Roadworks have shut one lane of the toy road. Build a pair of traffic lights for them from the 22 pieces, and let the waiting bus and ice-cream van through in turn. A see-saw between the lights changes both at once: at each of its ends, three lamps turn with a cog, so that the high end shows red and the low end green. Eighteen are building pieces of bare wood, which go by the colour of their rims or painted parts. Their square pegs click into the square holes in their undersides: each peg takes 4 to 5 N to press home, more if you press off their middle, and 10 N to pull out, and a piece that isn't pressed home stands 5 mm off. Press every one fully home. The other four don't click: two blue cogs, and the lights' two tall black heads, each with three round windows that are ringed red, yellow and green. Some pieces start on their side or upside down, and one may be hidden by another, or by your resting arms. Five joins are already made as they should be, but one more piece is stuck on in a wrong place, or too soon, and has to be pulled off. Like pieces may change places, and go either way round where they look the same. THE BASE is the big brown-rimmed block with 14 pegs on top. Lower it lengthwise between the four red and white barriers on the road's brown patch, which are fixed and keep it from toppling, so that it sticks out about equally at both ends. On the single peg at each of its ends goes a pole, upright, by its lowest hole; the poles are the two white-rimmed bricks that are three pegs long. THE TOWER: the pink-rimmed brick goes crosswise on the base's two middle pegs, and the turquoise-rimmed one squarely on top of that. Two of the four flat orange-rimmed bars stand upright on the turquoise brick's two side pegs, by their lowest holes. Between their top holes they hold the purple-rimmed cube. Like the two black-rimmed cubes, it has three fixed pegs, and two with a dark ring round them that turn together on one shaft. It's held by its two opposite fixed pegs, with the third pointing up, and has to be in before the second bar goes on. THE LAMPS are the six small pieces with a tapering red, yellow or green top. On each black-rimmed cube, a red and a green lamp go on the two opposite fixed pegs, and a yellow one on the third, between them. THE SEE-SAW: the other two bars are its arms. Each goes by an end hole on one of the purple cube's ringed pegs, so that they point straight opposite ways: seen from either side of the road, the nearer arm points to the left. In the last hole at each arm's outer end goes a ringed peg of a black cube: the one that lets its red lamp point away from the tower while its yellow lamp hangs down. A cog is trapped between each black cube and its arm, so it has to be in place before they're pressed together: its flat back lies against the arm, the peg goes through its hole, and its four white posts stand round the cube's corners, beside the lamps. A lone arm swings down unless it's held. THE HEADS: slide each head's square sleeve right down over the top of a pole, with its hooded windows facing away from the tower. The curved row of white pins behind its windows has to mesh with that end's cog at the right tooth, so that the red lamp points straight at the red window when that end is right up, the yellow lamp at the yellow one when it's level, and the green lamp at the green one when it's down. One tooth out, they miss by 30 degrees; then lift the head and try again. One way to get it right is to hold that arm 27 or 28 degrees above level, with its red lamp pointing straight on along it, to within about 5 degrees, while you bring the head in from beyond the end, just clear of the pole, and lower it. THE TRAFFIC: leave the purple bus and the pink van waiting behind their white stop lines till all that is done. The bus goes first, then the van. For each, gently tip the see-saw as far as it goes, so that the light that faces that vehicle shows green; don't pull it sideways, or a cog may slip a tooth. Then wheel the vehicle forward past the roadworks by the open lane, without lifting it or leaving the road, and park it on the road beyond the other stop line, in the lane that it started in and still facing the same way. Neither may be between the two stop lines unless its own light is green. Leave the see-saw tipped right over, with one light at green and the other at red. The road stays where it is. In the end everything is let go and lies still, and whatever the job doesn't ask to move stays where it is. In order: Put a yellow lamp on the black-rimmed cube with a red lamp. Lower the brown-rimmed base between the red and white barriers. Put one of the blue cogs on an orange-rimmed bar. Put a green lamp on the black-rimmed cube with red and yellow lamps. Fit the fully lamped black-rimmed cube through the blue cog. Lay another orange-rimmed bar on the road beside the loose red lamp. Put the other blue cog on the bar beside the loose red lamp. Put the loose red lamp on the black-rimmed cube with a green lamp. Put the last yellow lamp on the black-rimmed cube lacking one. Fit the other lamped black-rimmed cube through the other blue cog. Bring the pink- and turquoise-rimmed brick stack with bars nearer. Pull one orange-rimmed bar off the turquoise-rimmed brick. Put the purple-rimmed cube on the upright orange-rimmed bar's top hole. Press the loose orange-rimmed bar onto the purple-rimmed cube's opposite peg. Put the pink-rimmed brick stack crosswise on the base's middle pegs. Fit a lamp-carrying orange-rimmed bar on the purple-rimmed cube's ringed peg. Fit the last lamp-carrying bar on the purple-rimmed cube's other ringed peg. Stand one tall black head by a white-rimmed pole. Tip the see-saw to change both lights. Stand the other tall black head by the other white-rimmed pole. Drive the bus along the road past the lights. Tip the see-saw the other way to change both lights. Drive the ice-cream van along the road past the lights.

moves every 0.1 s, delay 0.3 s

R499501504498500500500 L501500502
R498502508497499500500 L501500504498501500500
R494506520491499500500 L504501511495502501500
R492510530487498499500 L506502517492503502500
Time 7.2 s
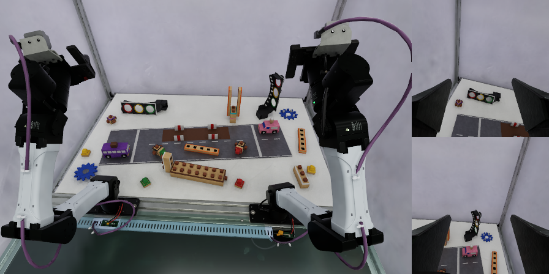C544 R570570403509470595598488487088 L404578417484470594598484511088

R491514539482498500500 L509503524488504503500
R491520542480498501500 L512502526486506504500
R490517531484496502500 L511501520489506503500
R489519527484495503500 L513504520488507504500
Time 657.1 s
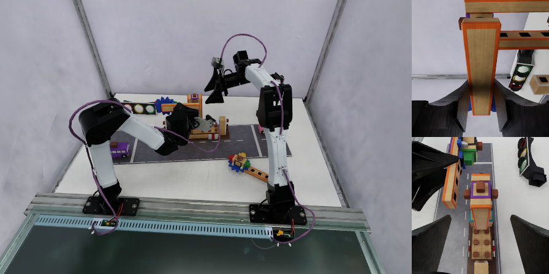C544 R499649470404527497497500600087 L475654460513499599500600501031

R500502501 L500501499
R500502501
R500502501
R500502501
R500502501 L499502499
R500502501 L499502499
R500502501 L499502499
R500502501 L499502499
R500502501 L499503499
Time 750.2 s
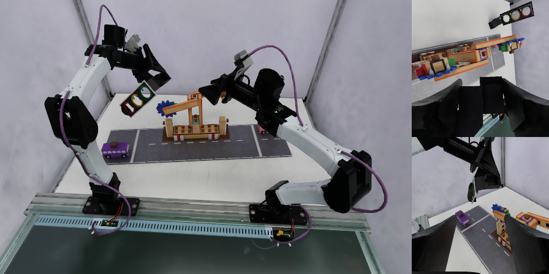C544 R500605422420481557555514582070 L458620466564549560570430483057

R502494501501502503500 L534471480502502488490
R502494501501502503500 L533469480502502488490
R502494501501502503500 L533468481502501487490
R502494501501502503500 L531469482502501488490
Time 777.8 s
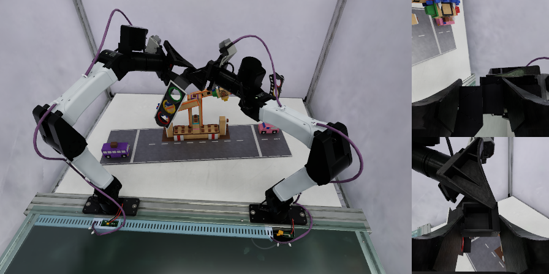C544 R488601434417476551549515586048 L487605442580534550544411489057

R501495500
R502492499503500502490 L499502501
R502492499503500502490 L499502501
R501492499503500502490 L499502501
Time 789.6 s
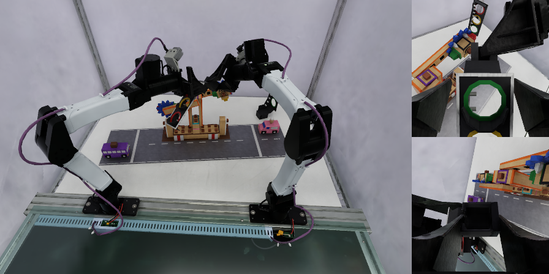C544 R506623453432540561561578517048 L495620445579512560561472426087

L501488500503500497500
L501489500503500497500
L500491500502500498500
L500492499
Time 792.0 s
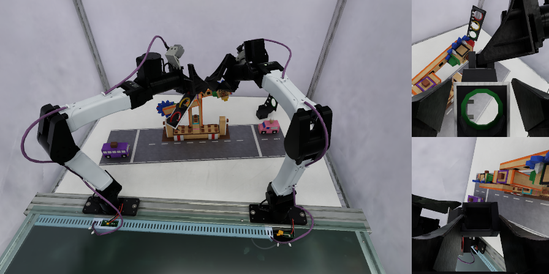C544 R506623453432540561561578517048 L497617446579509560560472425087

L499499500500500500460
L499499500500500500460
L499500500500500500460
L499499500500500500460
L500499500500500500460
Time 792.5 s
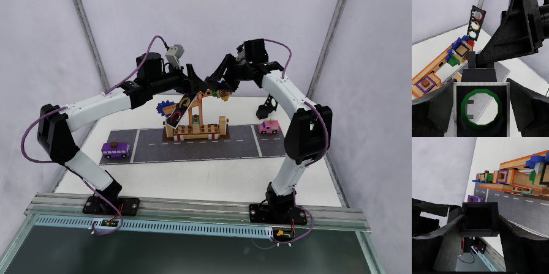C544 R506623453432540561561578517048 L497617446579508560560472425072

L500500499
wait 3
R500500500500500500518
R500500500500500500518
R500500500500500500517
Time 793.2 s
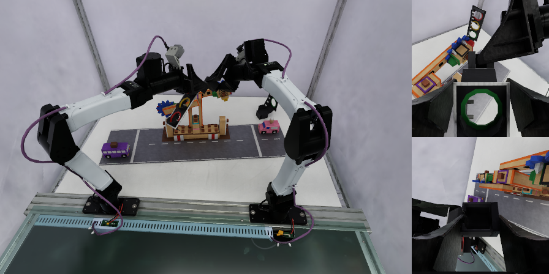C544 R506623453432540561561578517048 L497617446579508560560472425072

L500497500
R501503499 L500495500
R501503499 L500495500
R501503499 L500495500
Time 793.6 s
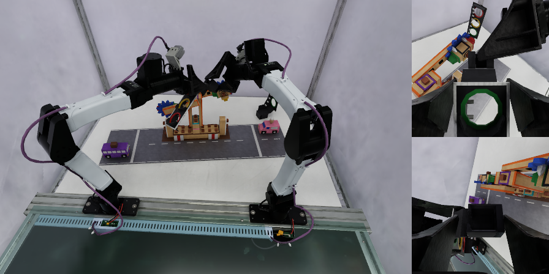C544 R506622454431538562560578518065 L497618446579510560560472425072

R504501502 L500495501
R507498505 L500495500
R512491511500500499500 L500495500
R516485516 L501495500
R513481521498501497500 L500495500
R510484522496502495500 L500495500
R500493523491506493500 L500495501
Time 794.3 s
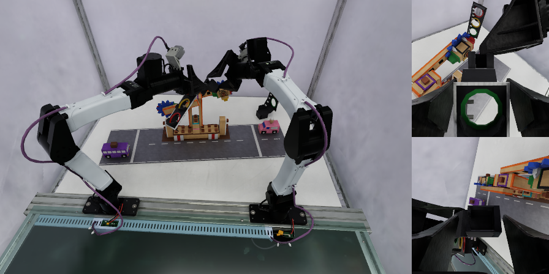C544 R509620455432537563559579518065 L497619446579511560560472425072

R494504523488510490500 L500495500
R492517524486515488500 L498496501499499498490
R490527523484518487500 L495497503496499497490
R491533518484518487460 L488499506490499495490
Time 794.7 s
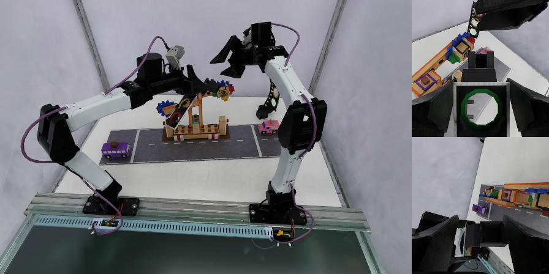C544 R511610464434536565560578517065 L497619446579511560560472425072

R495533517486519487460 L481501508484498493490
R498532514488518487460 L475501509478497490490
R499530513490518487474 L475499506475497488490
R498529511492517488478 L476497503474497487490
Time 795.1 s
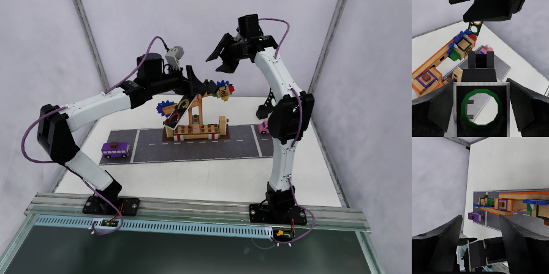C544 R507613471445548569567574502041 L495620447578514561561469428072

R498530511493517487492 L477496501474497486490
R499532510494516487500 L478496500473496486490
R498530510495516487500 L478497499473496486490
R499531509496515487500 L478497500473495486490
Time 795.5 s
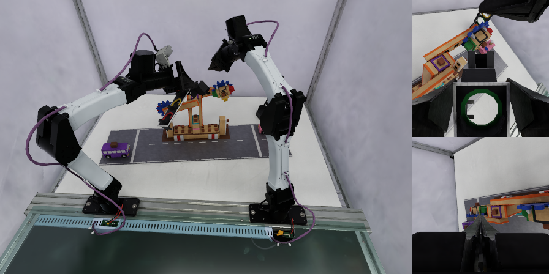C544 R505620475459557571572568488000 L486624452575522563564450442072

R500530508496514488500 L478498502473494486490
R502525505497511490500 L478500506473492487490
R504521504498509491500 L478502509472491487490
R505517502498507493500 L478505512472490488490
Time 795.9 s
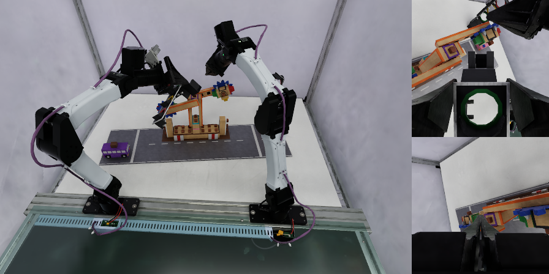C544 R503626478470562573575562478000 L478624455572529563563434458072

R503517501498505493500 L477509514471489488490
R501515500498504494500 L476510515472488489490
R500512499498503495500 L476509516473488489490
R500511499498502495500 L474509516474487488490
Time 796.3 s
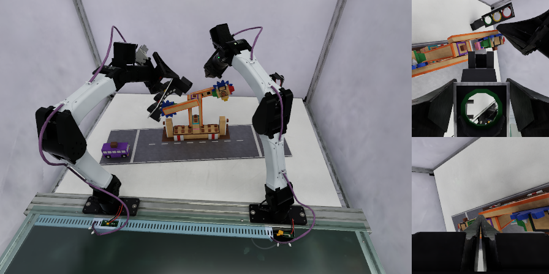C544 R503630479479563574576558472000 L468624460567537564559421484072

R500511499498502495500 L473509516474487488490
R500511499498502495500 L472511515474486488490
R500511499498502495500 L472511515474486488490
R500511500498502495500 L474511514476487488490
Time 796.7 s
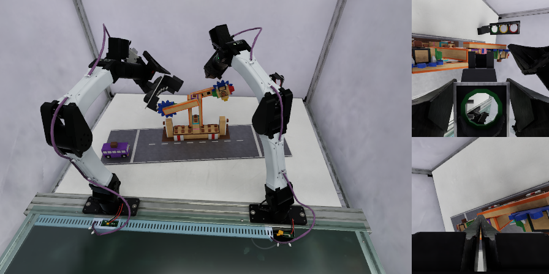C544 R503630479480564574576558471000 L459626467560547565554417511072

R500511499498502495500 L474512512477487487490
R500511499498502495500 L476514511478489488490
R501510499498502496500 L477516510480490488490
R501510499498502496500 L478518509481491489490
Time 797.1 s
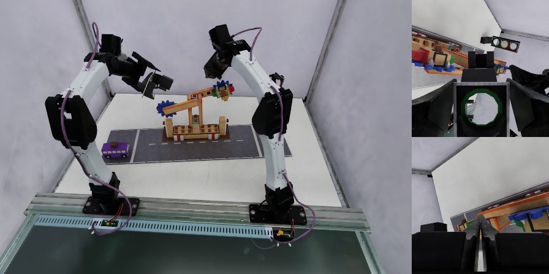C544 R503630479480564574576558471000 L448629473552556565545418535072

R501510499498501496500 L478520508481492489490
R501510499498501496500 L478521506481493489490
R500510499498501496500 L478521505482493488490
R500510499498501496500 L479523502482493487490
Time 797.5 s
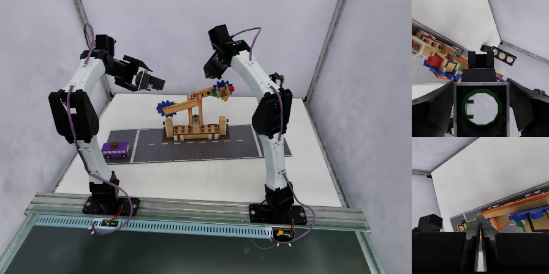C544 R503630479481564575576557471000 L440633478547562562536422551072

R500510499498501496500 L479523499482494487490
R500510499498501496500 L481522496482494486490
R500510499498501496500 L482522493481495485490
R500510499498501496500 L485524489480495484490
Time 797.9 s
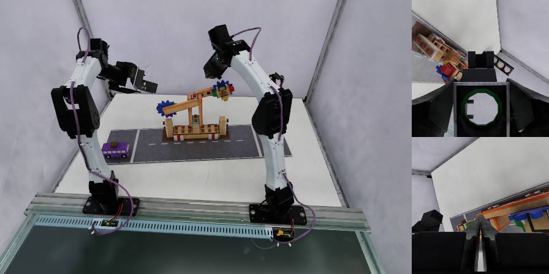C544 R503630479481564575576557471000 L429641482544569557526429566072

R501509499498501497500 L487525486479495483490
R502507499 L493527482478496481490
R503504499 L498529479476496480490
R503504499 L505530476475496479490
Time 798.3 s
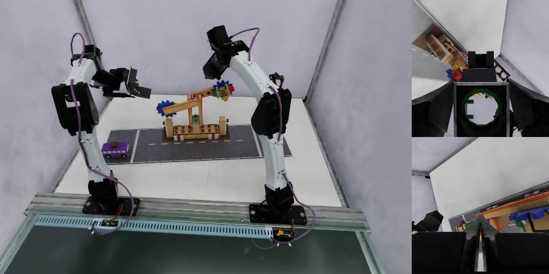C544 R502632479482564575577556470000 L421648482544574550517438577072

R502504498 L511533473473496478490
R502504498 L516533471472497478490
R502504499 L518530471473497479490
R502503499 L517524474477497481490
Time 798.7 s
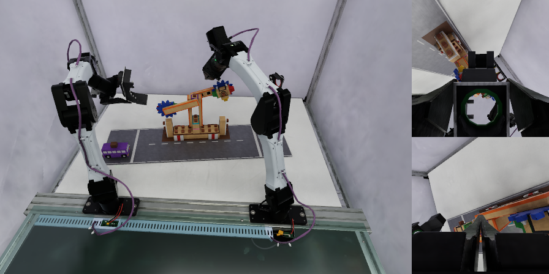C544 R502632480483564575577555470000 L417655479548577541509449585072

R502503498 L516519476479497482490
R502503498 L516515478481497483490
R502503499 L515513479482497484490
R502503499 L515514479482497484490
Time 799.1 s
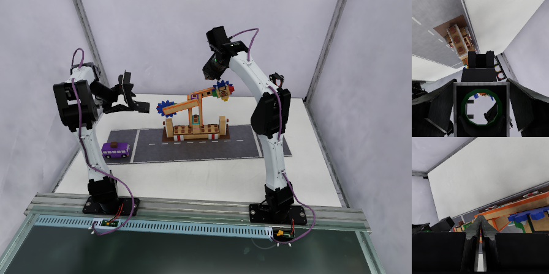C544 R502632480483565574578555470000 L419663475554579530504462593072

R502503499 L515512480482497485490
R502503498 L515512480482497485490
R502503498 L515512480482497485490
R502503498 L515511480483497485490
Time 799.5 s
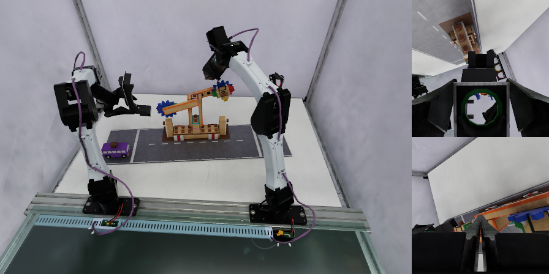C544 R502632480483565574578555470000 L420665473556579526502468595072

R502503498 L515508482485497485490
R502503499 L514506483486498486490
R502503499 L513504484487498487490
R502503498 L513503485487498487490
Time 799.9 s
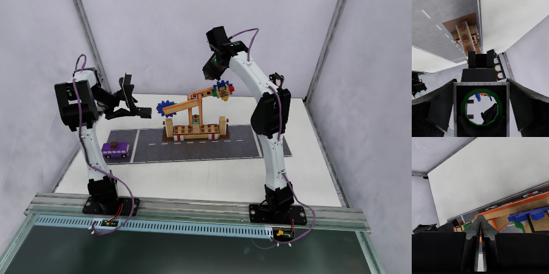C544 R502632480483565574578555470000 L421668471558578523500472596072

R502503498 L512503485488498487490
R502503499 L512503485488498487490
R502503498 L512503486488498487490
R502503498 L512503486488498488490
R502503499 L512503486488498488490
R502503499 L512503486488498488490
R502503498 L512503486488498488490
R502503498 L512503486488498488490
R502503498 L511503486489498489490
R502503498 L509501489491498491490
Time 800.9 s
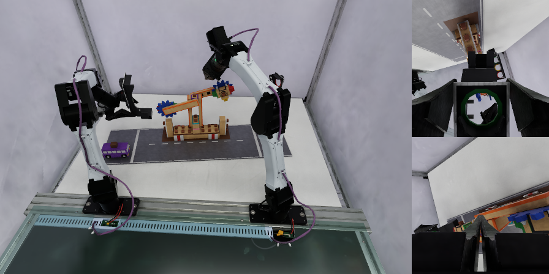C544 R502632480483565574578555470000 L421668471559578522499474597072

R502503499 L506498493495499494490
R502503499 L504496497498499495490
R502503498 L503497497498500496490
R502503498 L503497497498500497490
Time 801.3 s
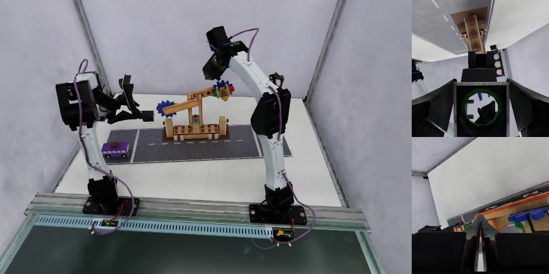C544 R502632480483565574578555470000 L423670468564576516496482598072

R502503499 L502498497498500497490
R502503499 L502497498
R502503498 L502497498
R502503498 L502497498
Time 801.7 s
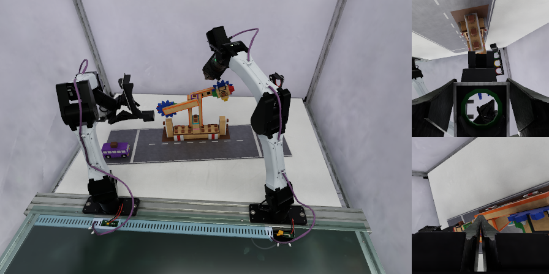C544 R502632480483565574578555470000 L423670468564575515496483599072

R502503499 L502497498
R502503499 L502497498
R502503498 L502497498
R502504498 L502497498
R502506498 L502497498
R502509498 L502497498
R502509498 L501498499
R501506499
R501500499503500502500
R501494498505500503500
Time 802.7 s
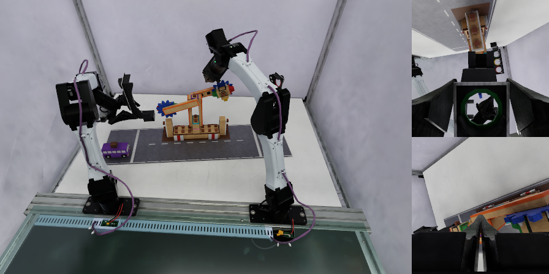C544 R503636479484567572579553468000 L424669467566574515496484599072

R501490498506500503500
R502489497507500504500
R501491498507500503500
R502493498506500503500
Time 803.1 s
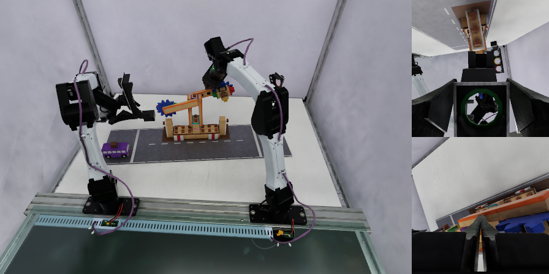C544 R503645479486571569580550466000 L424669467566573514495485599072

R502492500506500503500
R504492500506500503500
R505492500506500503500
R507491500506500503500
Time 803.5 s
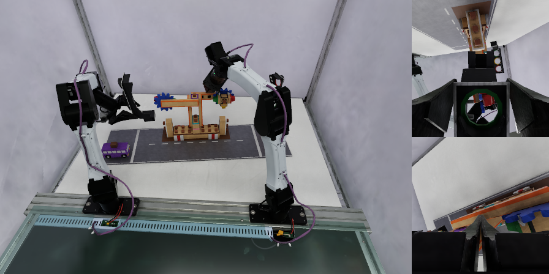C544 R503649478486570570579550466000 L424669467566573514495485599072

R507490501506500503500
R507490502506500503500
R506490502506499503500
R506489502506499503500
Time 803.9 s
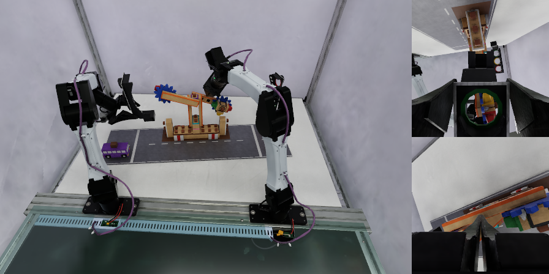C544 R503652478486570570580550466000 L424669467566573514495485599072

R506489502505499503500
R506488502505499503500
R506490502505499502500
R506493502504499502500
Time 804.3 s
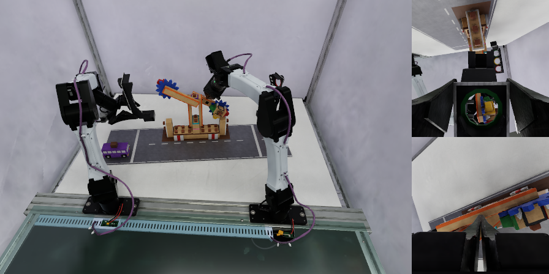C544 R503655478486570570579551466000 L424669467566573514495485599072

R506495501504499502500
R506497501503499501500
R505499501
R505500501
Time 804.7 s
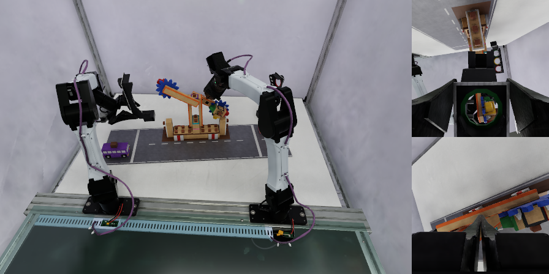C544 R504656478485568572579553467000 L424669467566573514495485599072

R505500500
R505501500
R505501499
R505501498
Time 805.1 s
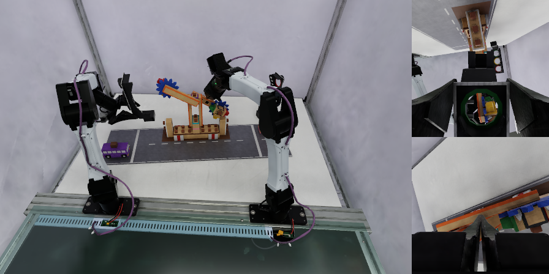C544 R504656479484566574578554468000 L424669467566573514495485599072

R505501498
R505501498
R505501498
R505501498
R505501498
R505501498
R505501498
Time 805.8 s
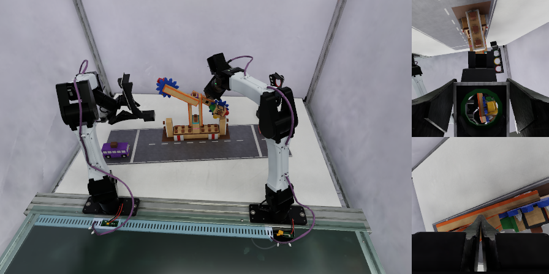C544 R503656479484565574578554469000 L424669467566573514495485599072

R504501498
R503500499
R500498498
R498497498
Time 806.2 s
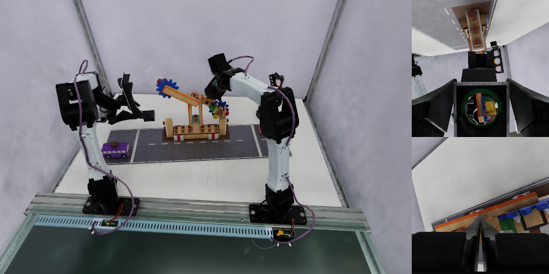C544 R504656479484565574578554469000 L424669467566573514495485599072

R498497498
R498497498
R498497498
R498497498
R498497498
R498497498
R498497498
R498497498
R499497498
R499497498
R500497499
R499497499
R500497500
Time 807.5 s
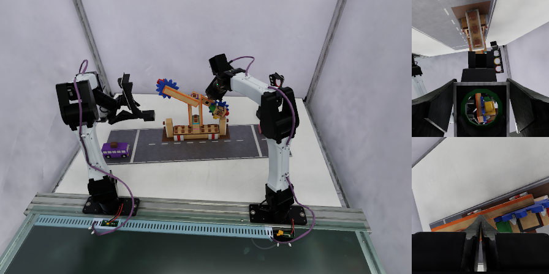C544 R505657479484566574579553469000 L424669467566573514495485599072

R500497500
R500497500 L502500500
R499497500 L504500500
R499497500 L508501501498500500490
R499497500 L513502501496500499490
R500497500 L517502502495500499490
R499497500 L522503502493500499490
R499497500 L523504503493500499490
R499497500 L523504503492499499490
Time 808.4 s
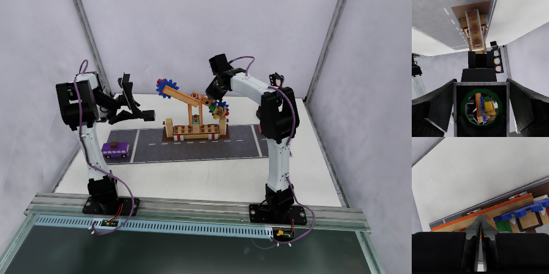C544 R505657479484566573579553469000 L424669467566573514495485599072

R500497500 L521504503492499499490
R500497500 L521504503492499499490
R500497500 L521503502493499499490
R500497500 L522503501492499499490
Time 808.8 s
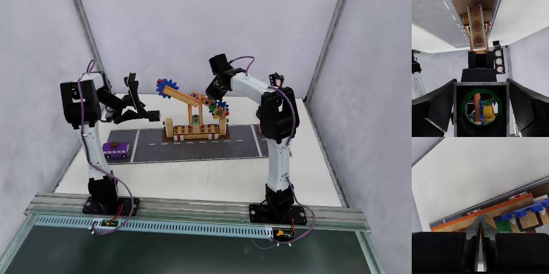C544 R505657479484566573579553469000 L430670468567573509497490599072

R500497501 L522503501493499500490
R499497501 L520502501494498500490
R499497501 L517502501495498500490
R499497501 L514502501497498500490
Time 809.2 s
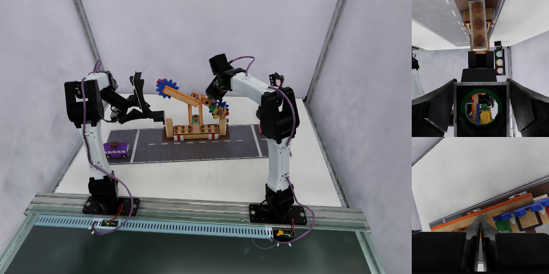C544 R505657478484566573579553469000 L436671468568573505497496600072

R499497501 L513502502
R499497501 L514502502
R499497501 L513502500
R499497501 L512502499
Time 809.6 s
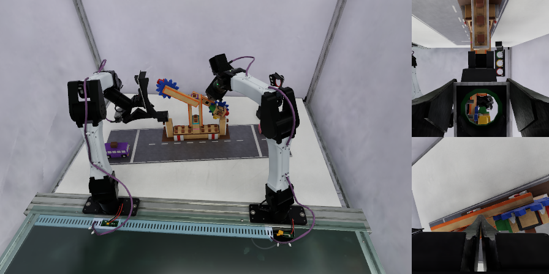C544 R505657478484566573579553469000 L439671468568573503496499600072

R499497501 L511502499
R499497501 L509502498
R500497501 L508502497
R500497501 L507502497
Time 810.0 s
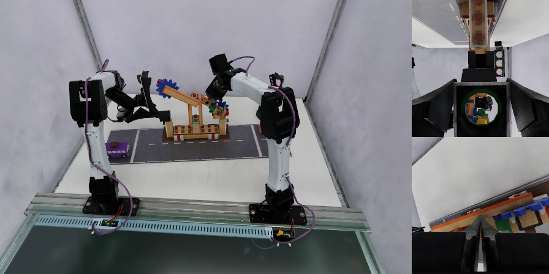C544 R505657478484566573579553469000 L442671469568573503496499600072

R500497501 L506502497
R499497502 L506502496
R499497502 L504502496
R499497502 L504502496
